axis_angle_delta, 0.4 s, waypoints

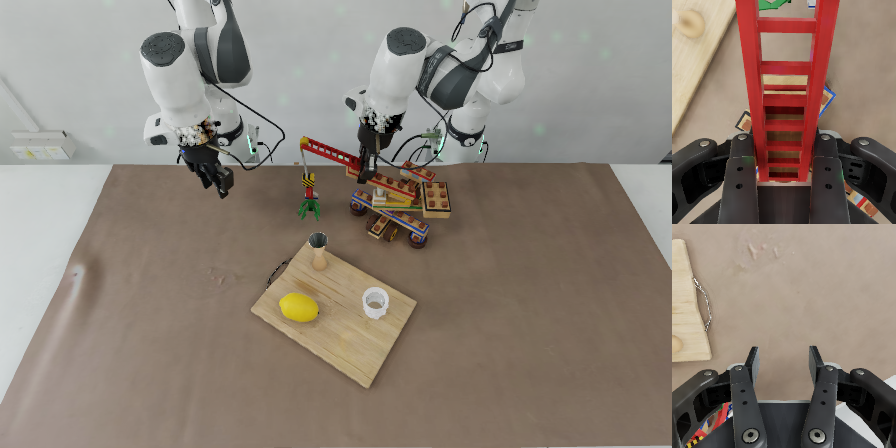R 445 -316 219, -1 0 -100, -60 -80 0, 50. L 391 24 206, -1 -16 -99, -100 3 0, 32. Camera 1043 -50 897, -59 1 -81, 1 100 1

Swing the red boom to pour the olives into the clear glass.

right gripper: 5.0
left position: 2.2 -0.8 -0.3; rotation: 0.08 0.01 1.00 8.7; gripper: 0.0
